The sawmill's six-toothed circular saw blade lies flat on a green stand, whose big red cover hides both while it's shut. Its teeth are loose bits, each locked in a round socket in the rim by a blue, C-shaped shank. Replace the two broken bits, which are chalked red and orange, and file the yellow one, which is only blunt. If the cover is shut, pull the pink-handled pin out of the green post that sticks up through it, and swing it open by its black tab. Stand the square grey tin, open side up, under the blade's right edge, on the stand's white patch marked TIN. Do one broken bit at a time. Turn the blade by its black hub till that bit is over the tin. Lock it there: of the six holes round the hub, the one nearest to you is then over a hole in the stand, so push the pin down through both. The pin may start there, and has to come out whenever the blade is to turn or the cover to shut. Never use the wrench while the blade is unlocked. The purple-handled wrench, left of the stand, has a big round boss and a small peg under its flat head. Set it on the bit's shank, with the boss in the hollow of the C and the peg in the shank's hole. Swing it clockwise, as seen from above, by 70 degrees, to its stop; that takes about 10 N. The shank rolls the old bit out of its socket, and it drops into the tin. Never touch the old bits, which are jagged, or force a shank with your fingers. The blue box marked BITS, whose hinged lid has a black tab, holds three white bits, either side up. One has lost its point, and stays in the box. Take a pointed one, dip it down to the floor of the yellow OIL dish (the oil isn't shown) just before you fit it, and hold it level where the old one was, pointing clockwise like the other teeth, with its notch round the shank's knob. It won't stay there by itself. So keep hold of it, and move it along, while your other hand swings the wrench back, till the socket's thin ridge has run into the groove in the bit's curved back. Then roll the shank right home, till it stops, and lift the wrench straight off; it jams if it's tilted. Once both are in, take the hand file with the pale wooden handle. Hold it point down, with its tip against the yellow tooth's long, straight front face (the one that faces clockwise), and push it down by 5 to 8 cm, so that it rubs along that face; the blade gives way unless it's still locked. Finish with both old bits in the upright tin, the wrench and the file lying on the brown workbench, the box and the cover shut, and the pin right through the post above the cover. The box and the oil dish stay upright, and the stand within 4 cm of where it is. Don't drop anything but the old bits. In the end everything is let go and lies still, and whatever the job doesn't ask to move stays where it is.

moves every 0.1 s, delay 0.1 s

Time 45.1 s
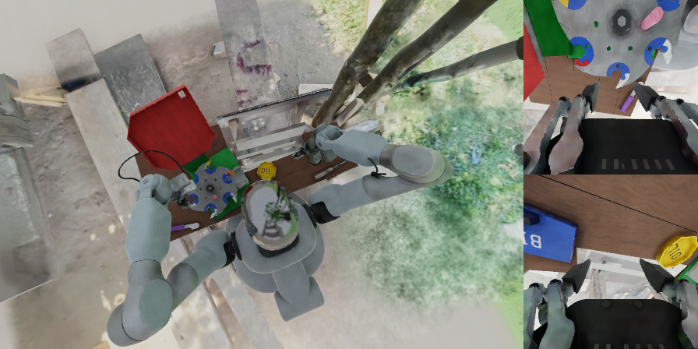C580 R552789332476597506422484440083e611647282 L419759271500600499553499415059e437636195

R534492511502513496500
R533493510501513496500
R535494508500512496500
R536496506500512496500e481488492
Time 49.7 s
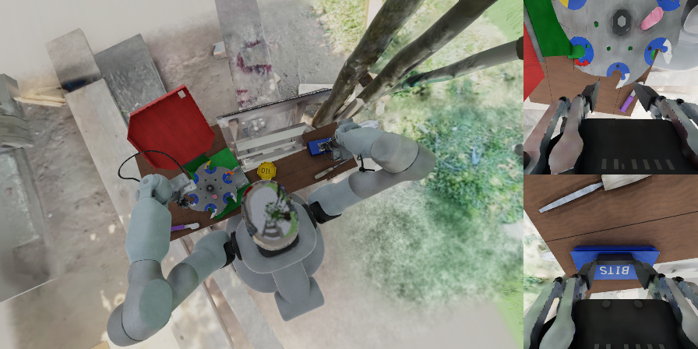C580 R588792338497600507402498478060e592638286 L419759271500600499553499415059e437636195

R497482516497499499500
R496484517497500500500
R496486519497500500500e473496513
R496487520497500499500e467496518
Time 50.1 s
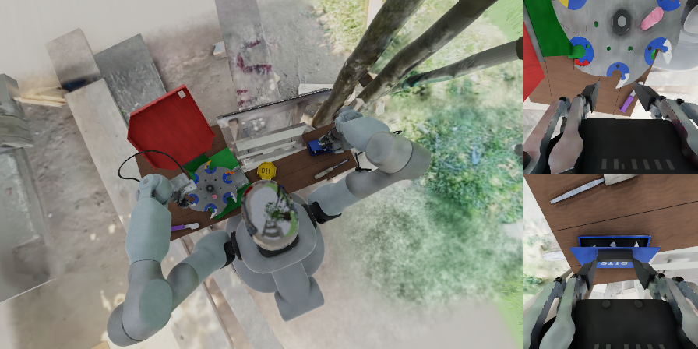C580 R587785343497600501402498478060e588637286 L419759271500600499553499415059e437636195

R499492513498499498514
R500497507500499499510
R499500501500500500507
hold
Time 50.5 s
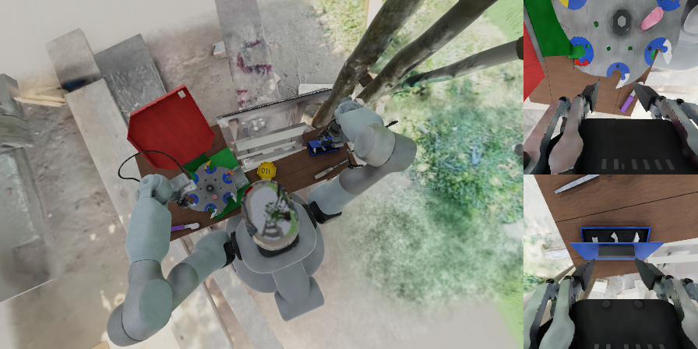C580 R587783347499600499403499478069e580636290 L419759271500600499553499415059e437636195

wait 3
R501500491
R503501483501500501500
R505501481
R503501488e489496494
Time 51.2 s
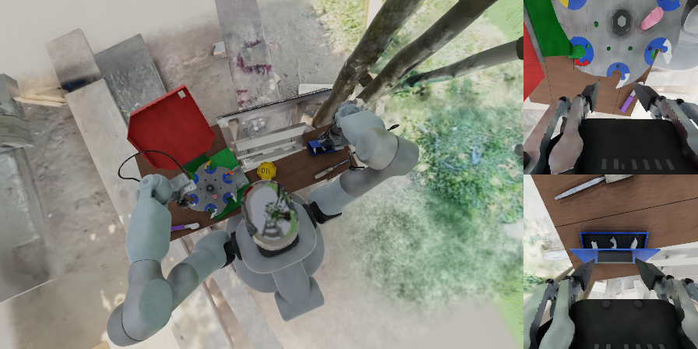C580 R587783343498600500403498477070e581635288 L419759271500600499553499415059e437636195

R503500491e487496497
R504500489
R503501489501500500500
R502500492
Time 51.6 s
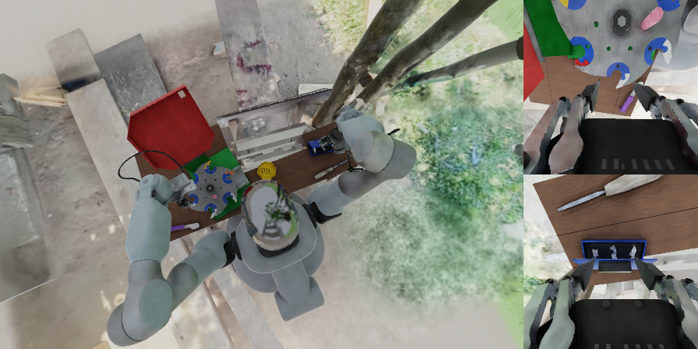C580 R588783339498600500403498477070e578634285 L419759271500600499553499415059e437636195

R502500492
R502500494
R503500494
R503500495
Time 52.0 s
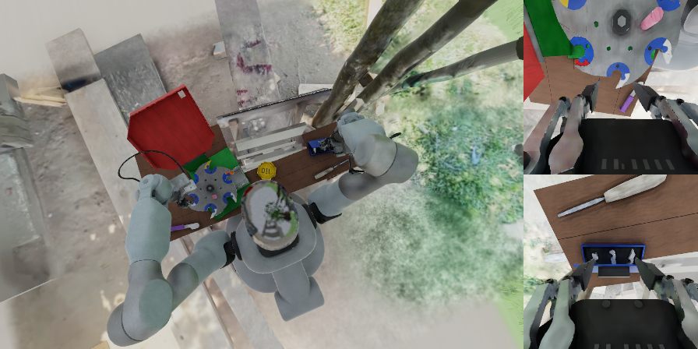C580 R588783337498600501403498477070e579633283 L419759271500600499553499415059e437636195

R502500495
R502500497
R502500499
hold
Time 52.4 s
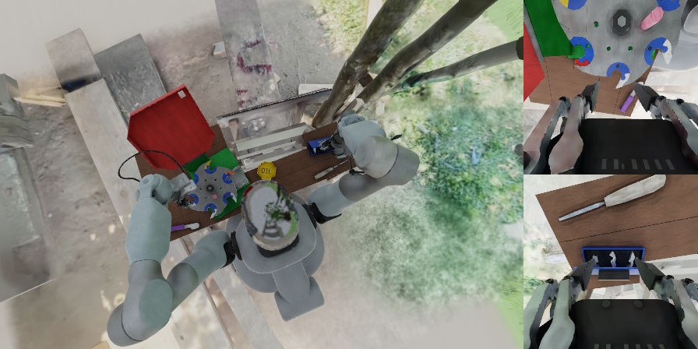C580 R588783335498600501403498477070e579633283 L419759271500600499553499415059e437636195

hold
R501511503500499500500
R500521507499497499500
R497513510498497500500
R495498515
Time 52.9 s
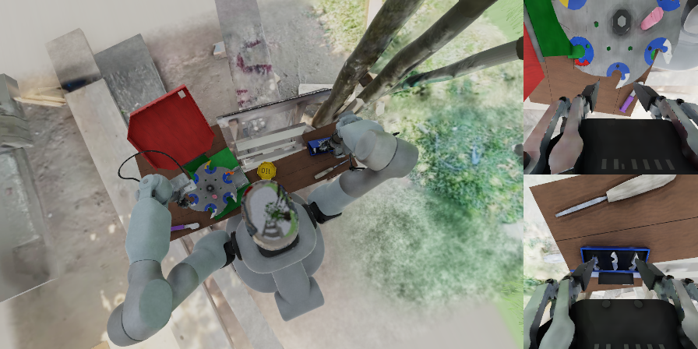C580 R589788337498600500403498475070e580635287 L419759271500600499553499415059e437636195

R496491518502500500500
R495490519505500501500e493498498
R495492518505500501500
R496494515504500501500
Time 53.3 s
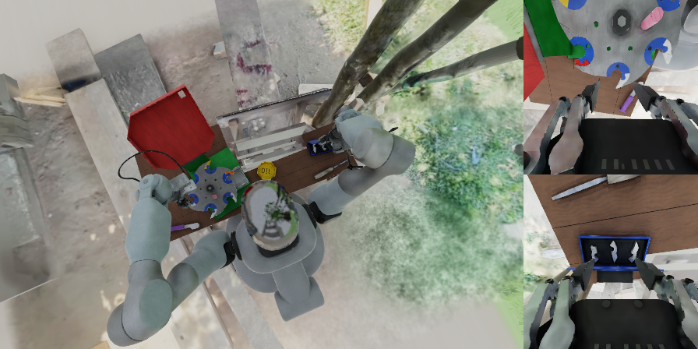C580 R587785343498600503403498475070e579635288 L419759271500600499553499415059e437636195

R497496513503499501500
R498497508
R497498507502500501500
R496499507
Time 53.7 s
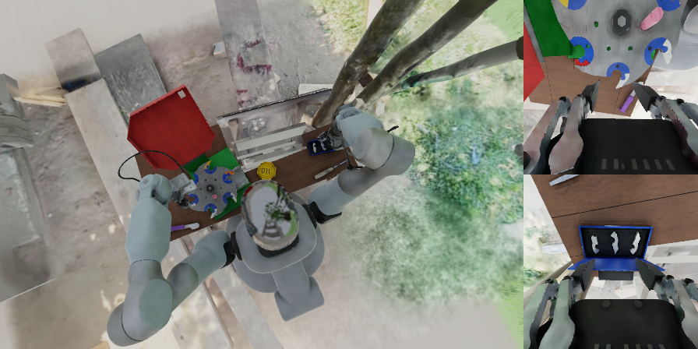C580 R587784347497600507403499475070e578635288 L419759271500600499553499415059e437636195

R497499507
R498499506502500500500
R497499506
R497499505501500501500
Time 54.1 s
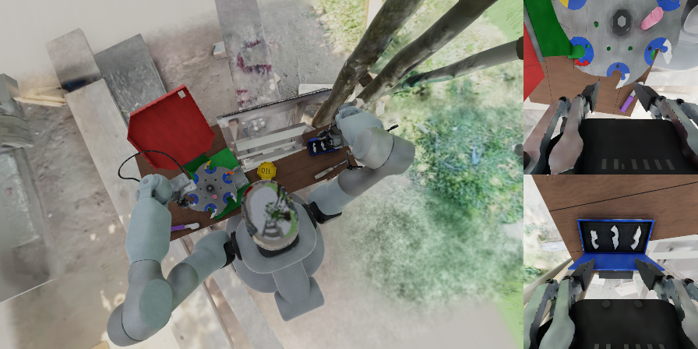C580 R586783350497600509403499475070e579635288 L419759271500600499553499415059e437636195

R498499505
R498500503
R498500501
R498500501
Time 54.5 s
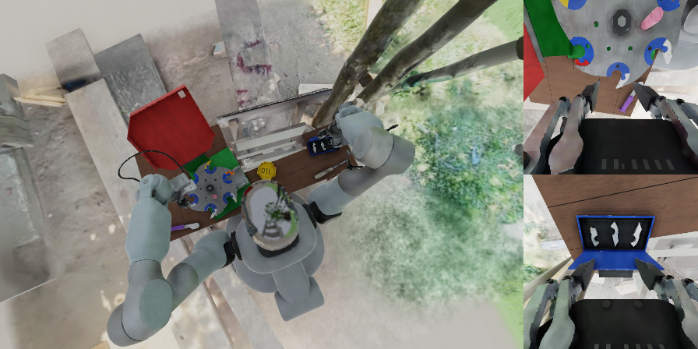C580 R586783351496599510403499475070e579635289 L419759271500600499553499415059e437636195

R498500501
R498500500
R498500500
R498501500
R498501500
R498500500
R498500500
R498500500
R498500500
hold
R497500505502501501500
R497501510502502501500
R498501511502501500500
R499501513503500500500
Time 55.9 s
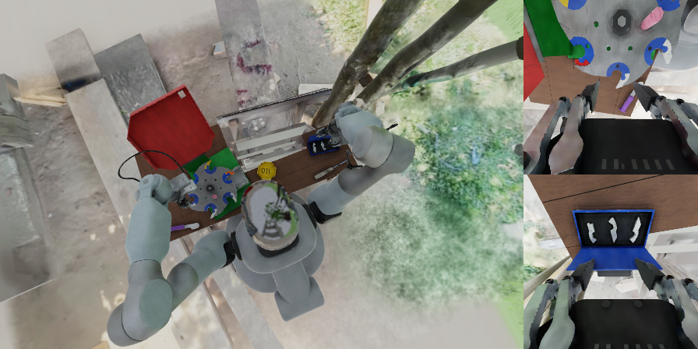C580 R584783353495599512403498476070e579635289 L419759271500600499553499415059e437636195

R501505493502501501500
R503509474500503502500
R504509471498503502500e515499487
R495511478497506501485e509501496
